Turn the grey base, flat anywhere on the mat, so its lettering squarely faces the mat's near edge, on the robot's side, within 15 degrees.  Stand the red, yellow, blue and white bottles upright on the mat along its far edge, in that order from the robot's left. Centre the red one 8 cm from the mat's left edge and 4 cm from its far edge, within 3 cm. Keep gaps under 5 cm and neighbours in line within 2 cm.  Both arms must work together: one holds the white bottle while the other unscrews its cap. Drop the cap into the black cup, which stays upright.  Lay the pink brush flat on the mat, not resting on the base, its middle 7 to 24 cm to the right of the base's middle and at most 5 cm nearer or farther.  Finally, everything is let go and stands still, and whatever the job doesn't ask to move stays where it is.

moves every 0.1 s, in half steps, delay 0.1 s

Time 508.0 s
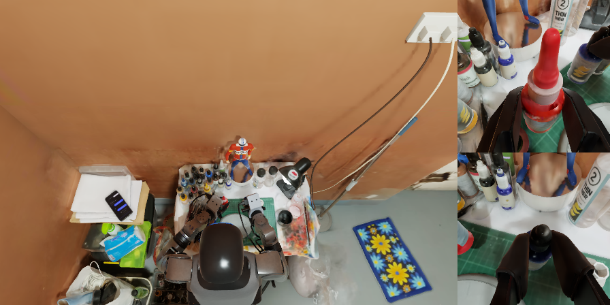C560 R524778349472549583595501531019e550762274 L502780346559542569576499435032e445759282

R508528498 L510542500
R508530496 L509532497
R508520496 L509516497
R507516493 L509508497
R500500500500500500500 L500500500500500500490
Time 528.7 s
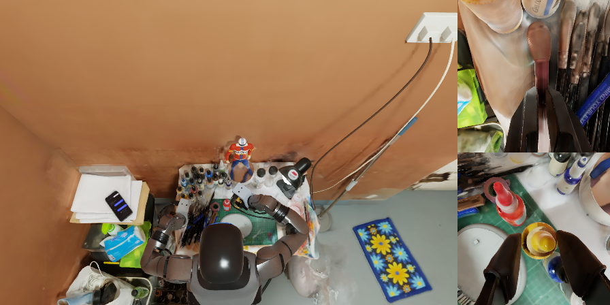C560 R512778346451580535558500582033e564736304 L455798333510591541597501475007e432751280

R503546499 L485492511505496503494
R503536499 L485492511505496503494
R502522497 L485492511504494505494
R502514497 L485492511504494505494
R502508497 L485492511504496505494
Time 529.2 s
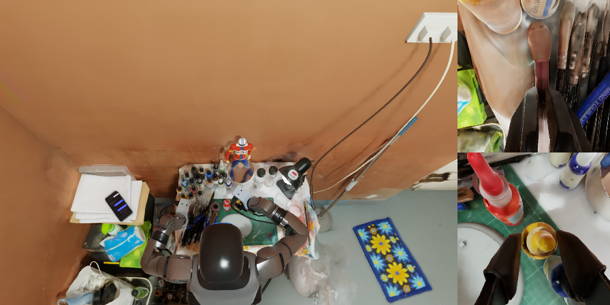C560 R512784346451579536558499582033e564739303 L455798333510591541597501475007e432751280

R502508497 L484490513505496503494
R503508495498502499514 L485490511505496503494
R501506496498500499512 L483492510505494503494
R502506494498500499511 L485492511505494503494
R502506494 L485492511505494503494
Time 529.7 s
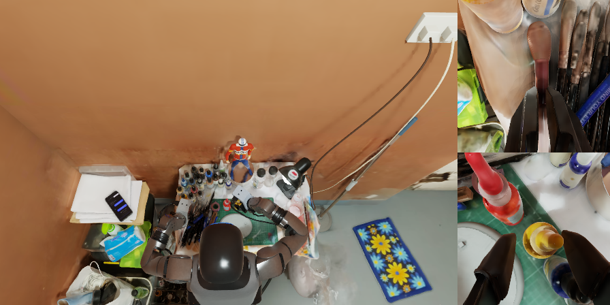C560 R512784346451579536558499582044e564738303 L455798333509591541597501476007e432751280

R502506494 L485490511505496503494
R502506494 L485490511505496503494
R502506494 L485490511505496503494
R508480488 L484466509505494503494
R516452484 L482440505505494503494
R540420469501508503506 L516418491507514497494
R563408458501514506506e551470450 L550412481508534491494
